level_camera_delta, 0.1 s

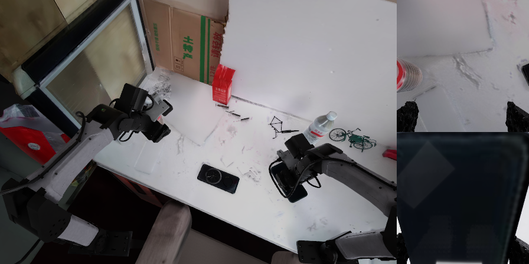R 360 812 227, 1 100 -2, 92 0 40, 80. L -129 654 383, 42 83 38, 69 -1 -73, 74. Camera 871, 1 88 48, 100 -1 0

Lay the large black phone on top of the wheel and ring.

R462486498501475501495 L473470534518474487499
